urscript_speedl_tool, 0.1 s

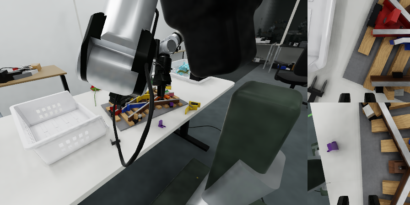R 39 336 705, -9 89 -45, -53 33 78, 25. L -149 324 568, -22 97 13, 53 1 85, 18. Camera 447, 0 48 88, 100 0 0

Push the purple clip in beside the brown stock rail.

speedl(in_tool([0.019, -0.041, 0.040, -0.07, -0.06, -0.13]), a=5) # right
rq_move(184) # right
speedl(in_tool([0.012, -0.017, -0.008, 0.00, 0.00, 0.00]), a=5) # left
rq_move(207) # left
